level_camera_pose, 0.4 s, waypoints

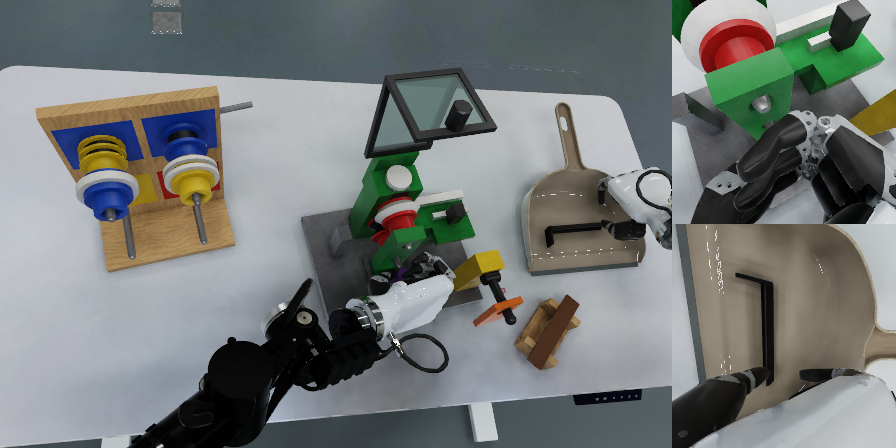R 600 695 370, -7 97 24, -16 -25 95, 27, tips -33 99 196, -38 152 215, -44 110 161, -64 116 153, -85 122 146. L 225 678 227, 11 80 59, 98 1 -19, 21, tips 40 110 193, 43 167 205, 46 120 151, 68 124 144, 89 128 137. Camera 762, 16 90 40, 98 -18 0
R650674343493597524484475595027t500500500i500500500m500500500r500500500l500500500 L556670307511580559598501481021t500500500i500500500m500500500r500500500l500500500

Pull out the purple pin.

R650674343493597524483475595032t500501499 L558669306512580559598500481004t500499500
